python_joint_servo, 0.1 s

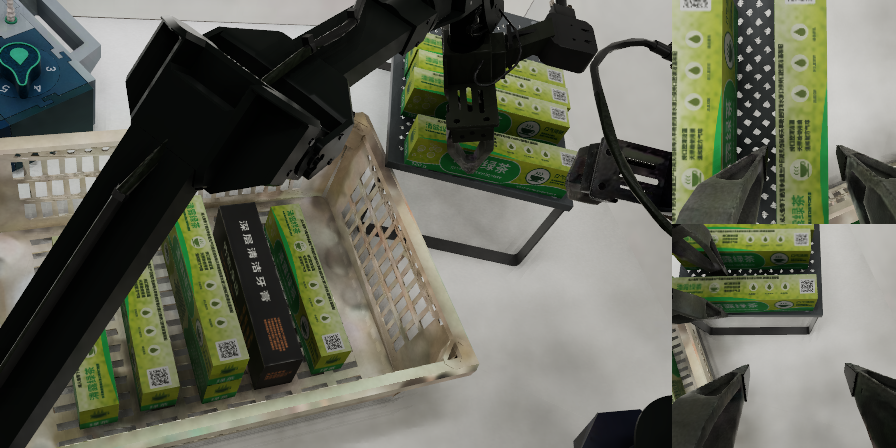R joints 39 -44 53 -35 63 67, 221 -244 267, 59 -17 -79, -26 -96 1, 69. L joints -46 43 -36 -22 71 63, 355 -181 172, -12 -39 -92, -97 25 2, 48. Camera -118 201 713, 54 -31 -78, -18 -95 26
right.servo_j([0.689, -0.768, 0.923, -0.619, 1.105, 1.165])
right.gripper.move(0.069)
left.servo_j([-0.806, 0.758, -0.627, -0.376, 1.248, 1.092])
left.gripper.move(0.048)

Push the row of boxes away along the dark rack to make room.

left.servo_j([-0.801, 0.759, -0.632, -0.372, 1.251, 1.093])
left.gripper.move(0.049)
